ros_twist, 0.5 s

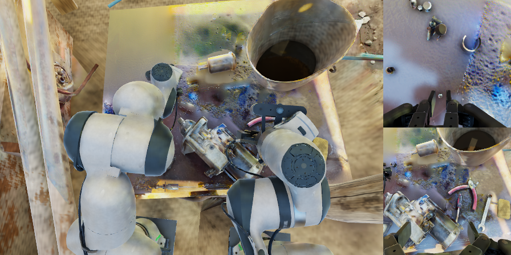R 343 -151 388, 44 1 -90, 1 -100 0, 89. L 583 195 33, 17 7 -98, 41 -91 0, 21. Camera 94 3 1139, 32 6 -95, 11 -99 -3

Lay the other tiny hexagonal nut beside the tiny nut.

right_twist: {linear: {x: 0.000, y: 0.000, z: 0.000}, angular: {x: 0.00, y: 0.00, z: 0.00}}
right_gripper: {position: 0.089}
left_twist: {linear: {x: 0.099, y: 0.092, z: 0.004}, angular: {x: -0.02, y: 0.10, z: -0.26}}
left_gripper: {position: 0.021}
